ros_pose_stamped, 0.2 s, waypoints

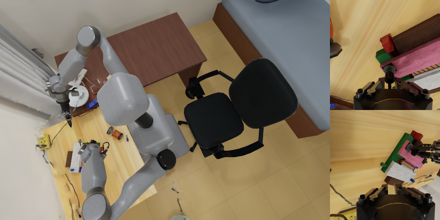R 467 -269 131, 34 61 -72, -26 79 55, 14. L 414 -116 53, 29 -41 -87, 81 58 0, 21. Camera -7 210 1188, -13 -28 -95, -90 43 0
right_pose: {position: {x: 0.4667, y: -0.2692, z: 0.1312}, orientation: {x: -0.068, y: 0.924, z: 0.314, w: 0.208}}
right_gripper: {position: 0.0144}
left_pose: {position: {x: 0.4138, y: -0.1162, z: 0.0526}, orientation: {x: 0.442, y: 0.859, z: -0.120, w: 0.228}}
left_gripper: {position: 0.0210}

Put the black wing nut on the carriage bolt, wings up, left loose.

right_pose: {position: {x: 0.4667, y: -0.2692, z: 0.1313}, orientation: {x: -0.068, y: 0.924, z: 0.314, w: 0.207}}
right_gripper: {position: 0.0135}
left_pose: {position: {x: 0.4140, y: -0.1155, z: 0.0536}, orientation: {x: 0.443, y: 0.859, z: -0.120, w: 0.229}}
left_gripper: {position: 0.0000}
